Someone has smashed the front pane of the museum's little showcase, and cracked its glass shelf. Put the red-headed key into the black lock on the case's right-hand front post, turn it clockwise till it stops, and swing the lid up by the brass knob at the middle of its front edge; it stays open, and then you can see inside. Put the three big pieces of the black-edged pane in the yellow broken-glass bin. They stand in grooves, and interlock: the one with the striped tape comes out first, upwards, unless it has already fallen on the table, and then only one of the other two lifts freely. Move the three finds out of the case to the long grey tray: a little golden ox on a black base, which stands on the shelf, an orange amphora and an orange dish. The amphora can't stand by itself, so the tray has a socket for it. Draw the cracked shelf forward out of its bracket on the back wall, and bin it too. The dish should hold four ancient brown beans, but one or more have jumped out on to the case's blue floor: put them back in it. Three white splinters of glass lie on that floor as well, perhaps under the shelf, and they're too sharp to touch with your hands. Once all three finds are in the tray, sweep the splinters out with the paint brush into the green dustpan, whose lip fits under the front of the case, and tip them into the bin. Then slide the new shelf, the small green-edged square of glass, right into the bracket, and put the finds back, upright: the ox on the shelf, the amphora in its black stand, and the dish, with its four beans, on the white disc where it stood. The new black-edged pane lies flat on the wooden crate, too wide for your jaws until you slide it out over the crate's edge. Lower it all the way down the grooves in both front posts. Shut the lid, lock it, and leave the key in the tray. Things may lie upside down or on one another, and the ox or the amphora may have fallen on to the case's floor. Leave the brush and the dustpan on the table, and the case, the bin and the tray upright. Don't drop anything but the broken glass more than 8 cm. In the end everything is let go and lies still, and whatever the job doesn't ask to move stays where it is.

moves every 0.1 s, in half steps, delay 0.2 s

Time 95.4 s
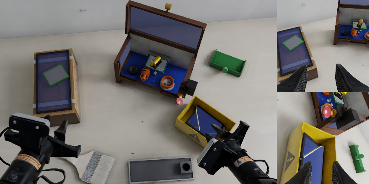C564 R551708321468552580547436560027 L456674318518551584597503478038

R478464496496498520500 L547502551500510500500
R476464499495498524500 L552506556500512500500
R474456503495500530500 L561510565498514500500
R481466504495502524500 L547506549500510500500
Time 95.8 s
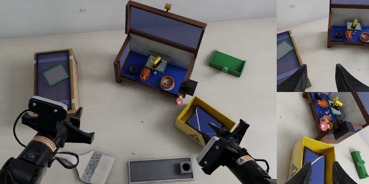C564 R547702320462549578553442562027 L463676327522553582596504472038

R484464502495502524500 L547508549500510500500
R484458502493502525500 L550510556500510500500
R484450502491502529500 L559514565498514500500
R488462501494500521500 L545508549500510500500
